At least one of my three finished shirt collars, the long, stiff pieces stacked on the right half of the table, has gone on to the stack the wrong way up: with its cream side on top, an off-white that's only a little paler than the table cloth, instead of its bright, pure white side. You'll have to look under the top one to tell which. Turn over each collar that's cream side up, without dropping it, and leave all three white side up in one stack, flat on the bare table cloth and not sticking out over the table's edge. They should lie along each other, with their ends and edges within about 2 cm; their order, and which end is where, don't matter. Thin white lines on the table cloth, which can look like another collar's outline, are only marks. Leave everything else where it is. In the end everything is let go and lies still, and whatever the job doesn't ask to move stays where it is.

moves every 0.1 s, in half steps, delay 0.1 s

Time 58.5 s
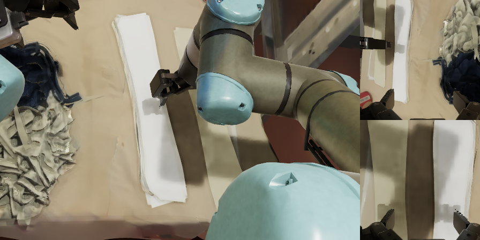C563 R547702349500600500402500479088 L483667354545588517416548475087

R525484494 L502492498505498488500
R529482494 L502492496505498486500
R527482494 L502490496505498488500
R528482496 L502492498505498488500
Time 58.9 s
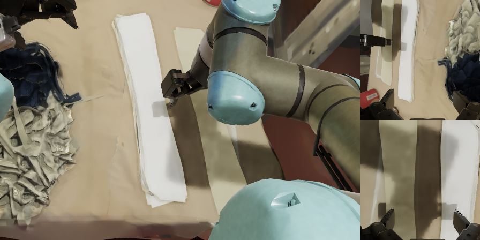C563 R551700348500600500402500479088 L484666353551584520420554476087

R526482496 L502492498505498488500
R524486496 L500494498503498488500
R522484496 L502494498503498490500
R524484496 L502494498503496490500
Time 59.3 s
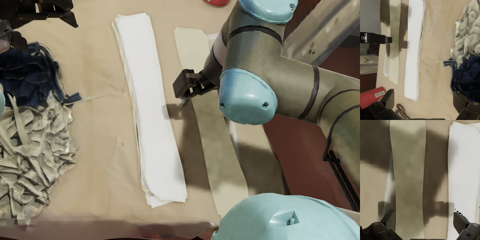C563 R556697347500600500402500479088 L484665353556580522424561477087

R526482496 L502494498505496488500
R528482496 L502494496505498486500
R526482496 L502494498505498488500
R524484496 L502494498503498490500
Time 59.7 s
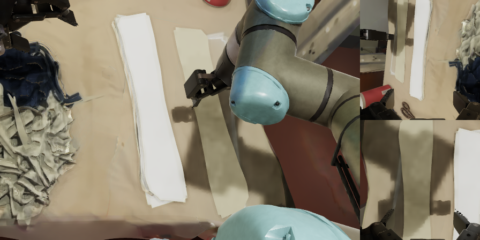C563 R561694346500600500402500479088 L485664352562575525429566477087

R520484497 L500496498503498492500
R516488499 L500496498503500492500
R508492501 L502492496505498484500
R504496500 L506488494508496476500
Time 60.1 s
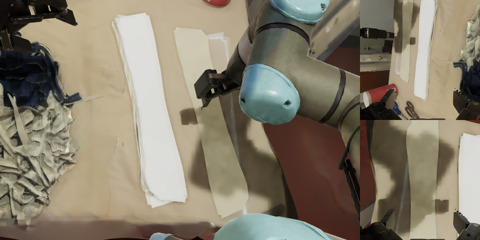C563 R564692345500600500402500479088 L485663352565571527433571478087

L506488494508494475500
L504490494508496476500
L504488496508496478500
L502490494508496478500
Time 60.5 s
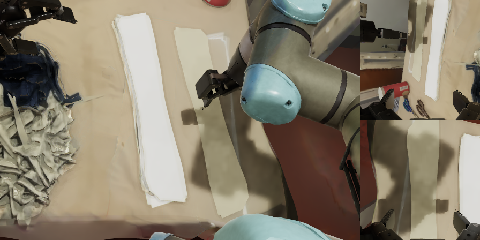C563 R564692345500600500402500479088 L487660351574559532445581480087

L504490496505496482500
L502492496505498484500
L502492496505498486500
L502494496505498486500
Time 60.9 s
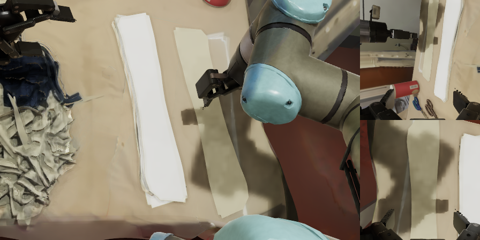C563 R564692345499600500402500479088 L487659350580549536455587483087

L502494496505496486500
L502494496505498488500
L500494496503498488500
L502496498503500492500
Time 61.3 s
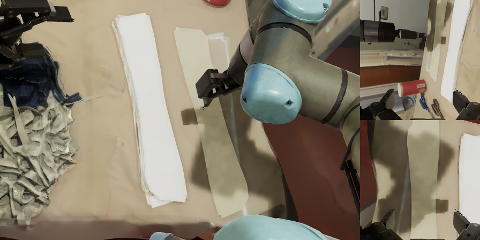C563 R564692345499600500402500479088 L488657350583541539462591485087

L500496498503498492500
L500496498503498492500
L500496498503498490500
L502496498503498490500
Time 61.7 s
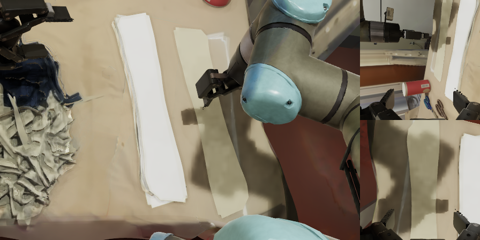C563 R564692345499600500402500479088 L488657349584536540467593486087

L502494498503498490500
L502494496503498490500
L502496496503498490500
L502496496505498490500
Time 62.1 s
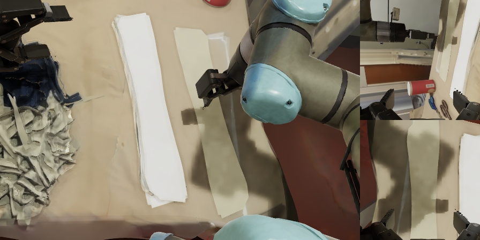C563 R564692345499600500402500479088 L489656349586530541473595487087

L500496498502500494500
hold
hold
hold
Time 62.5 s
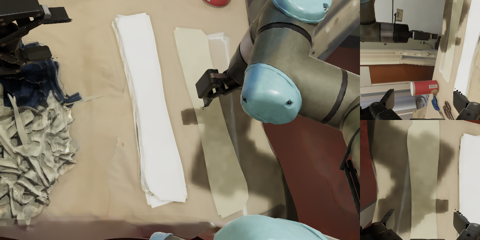C563 R564692345499600500402500479088 L489655348587527542476596488087

hold
R498512502
R498524506
R498534506
R498534506
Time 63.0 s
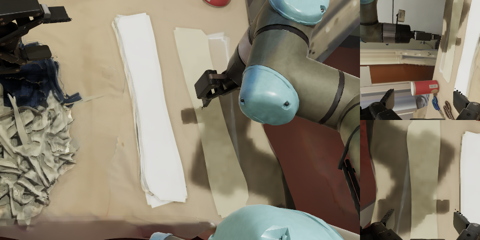C563 R564694346500600501402500479088 L489655349587526542476596488087

R498534504
R496536506498498500500
R498532504
R498530504
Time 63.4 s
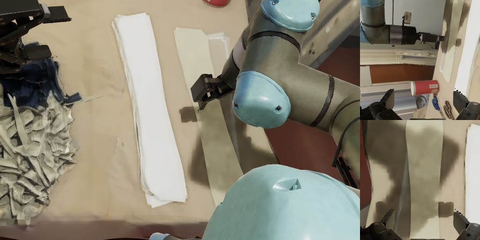C563 R564700347500600500402500478088 L489655349587526542476596489087

R498528504
R498530504
R498526502
R498524502
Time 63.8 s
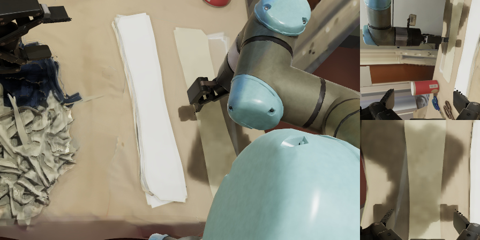C563 R564705348500600500402500478088 L489655349587526542476596489087

R498522502
R498520502
R500518500
R498516500
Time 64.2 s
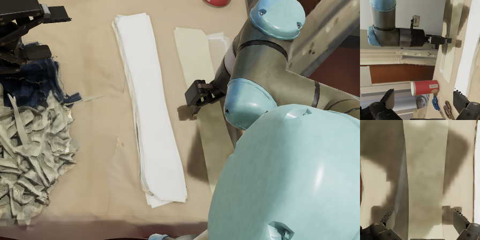C563 R563708349500600500402500478088 L489655349587526542476596489087

R498516500
R498514502
R500512500
R500510500
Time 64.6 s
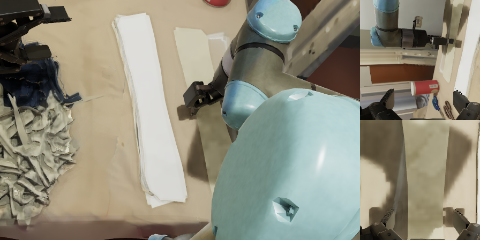C563 R563710349500600500402500478088 L489655349587526542476596489087

R500508498
R500510498
R500510498
R500510498
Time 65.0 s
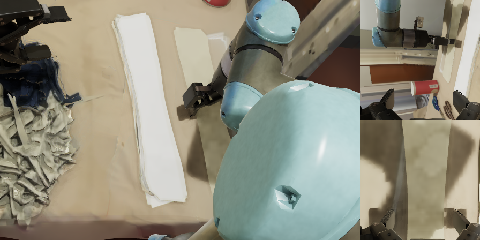C563 R563712349500600500402500478088 L489655349587526542476596489087

R500508498
R500508498
R500508498
R500508498
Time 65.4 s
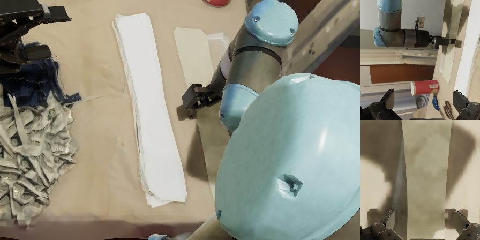C563 R563713349500600500402500478088 L489655349587526542476596489087

R500508498
R500508498
R500508498
R500508498
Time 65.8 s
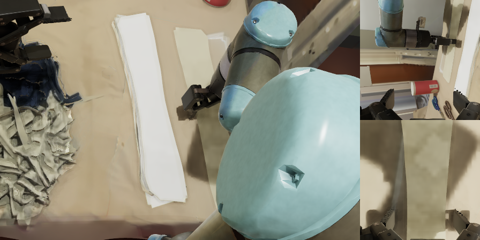C563 R563714349500600500402500478088 L489655349587526542476596489087

R500508498
R500506498
R500504498
hold
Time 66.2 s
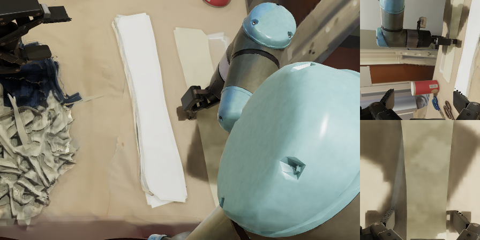C563 R563715349500600500402500478088 L489655349587526542476596489087

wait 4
R498502500500500498479
R498500500500500498479
R498500500500498500481
R500500500500500500500
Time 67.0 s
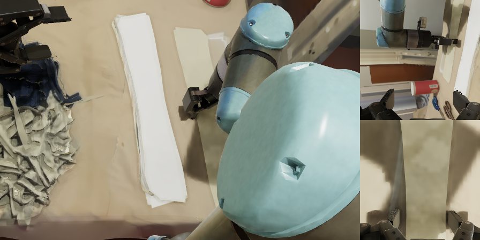C563 R563715349500600500402500478075 L489655349587526542476596489087

R500500500
hold
R500496498500500500514
hold
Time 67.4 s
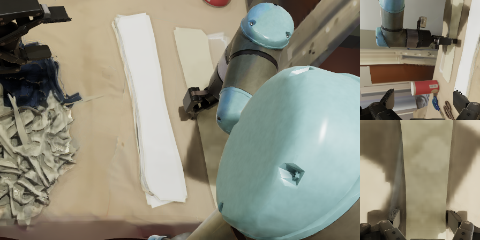C563 R563714349500600500402500478075 L489655349587526542476596489087

R498482500
R494466500500500500489
R476436498495498516487
R458420495490498529488
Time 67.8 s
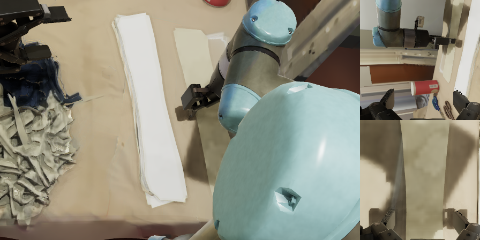C563 R562711348500600499402499478081 L489655349587526542476596489087

R446424496487496541500
R442444494487496541500
R442458494485496543500
R442456494485496543500
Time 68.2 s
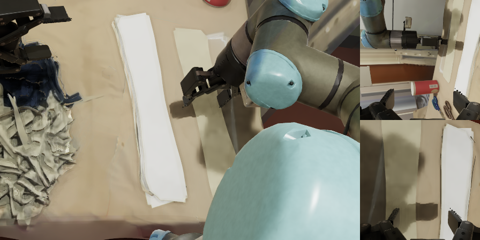C563 R553699347476597491406475477075 L489655349587526542476596489087

R442456494485496543500
R442458494487496543500
R442458494487496541500
R444458494487496541500
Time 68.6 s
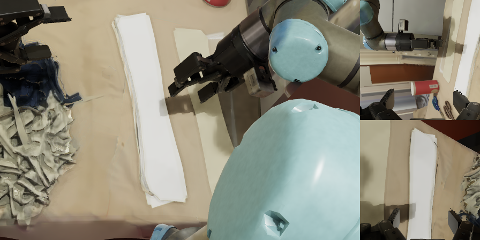C563 R542691346452585481417448478075 L489655349587526542476596489087

R442458494485496541500
R442458494485496543500
R442458494485496543500
R444458494485496543500
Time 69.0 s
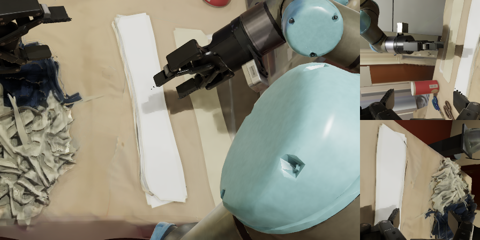C563 R532683344432568472434427482075 L489655349587526542476596489087

R444458494485496541500
R444456494487496541500
R444456494487496541500
R444456494485496543500
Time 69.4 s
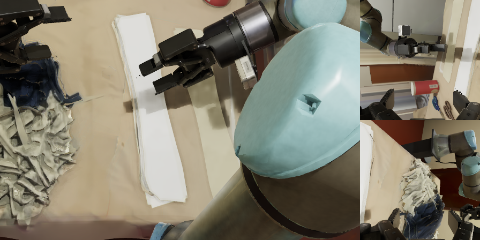C563 R522676343418545465456411489075 L489655349587526542476596489087

R444458494485496543500
R444458494485496543500
R444458496487498541500
R444456496485496541500
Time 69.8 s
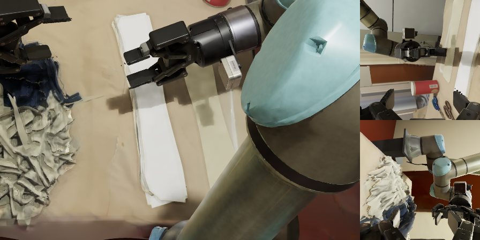C563 R511668341410517460482402497075 L489655349587526542476596489087

R444456494485496541500
R444458494485496543500
R444458494485498543500
R446458494487498543500
